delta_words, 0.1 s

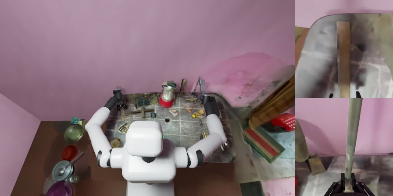R 418 1184 814, -7 70 71, 99 14 -4, 12. L -262 1261 692, -1 100 6, 99 0 14, 50. Camera 1294, -2 84 54, 100 2 0

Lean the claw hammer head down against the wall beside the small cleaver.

R up 1 away 15 tipaway 2 ccw 2 tipright 1 close 12 L right 0 tipaway 0 open 1
